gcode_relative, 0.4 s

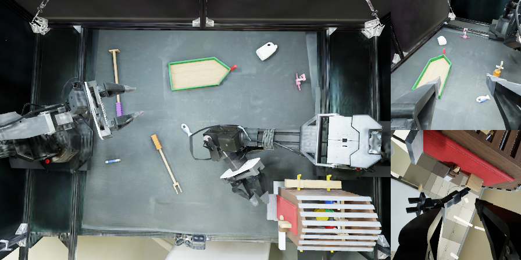R -147 -166 185, -78 -63 -6, 28 -43 86, 37. L 114 176 220, 31 -93 -21, -93 -34 12, 62. Camera -6 -1 870, 7 2 -100, 2 -100 -2

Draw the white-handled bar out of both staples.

T1 G91 G1 X-5.6 Y-1.5 Z-0.3 A-1.6 B-0.9 C0.8 S37.8
T2 G91 G1 X0.0 Y0.0 Z0.0 A0.1 B0.1 C0.1 S61.8
